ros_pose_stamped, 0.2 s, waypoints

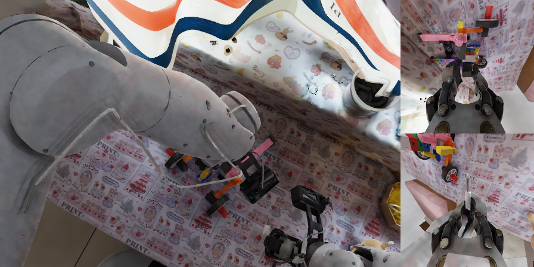R 259 -72 102, 3 52 -85, 14 -85 -51, 10. L 356 95 142, 0 -1 -100, -92 38 0, 22. Camera 202 52 1030, 20 11 -97, 46 -89 0
right_pose: {position: {x: 0.2592, y: -0.0724, z: 0.1020}, orientation: {x: -0.961, y: -0.063, z: -0.031, w: 0.269}}
right_gripper: {position: 0.0104}
left_pose: {position: {x: 0.3561, y: 0.0950, z: 0.1423}, orientation: {x: 0.557, y: -0.831, z: 0.003, w: 0.005}}
left_gripper: {position: 0.0217}

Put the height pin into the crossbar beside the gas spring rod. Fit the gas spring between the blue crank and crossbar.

right_gripper: {position: 0.0000}
left_pose: {position: {x: 0.3558, y: 0.0949, z: 0.1477}, orientation: {x: 0.565, y: -0.825, z: 0.003, w: 0.005}}
left_gripper: {position: 0.0000}
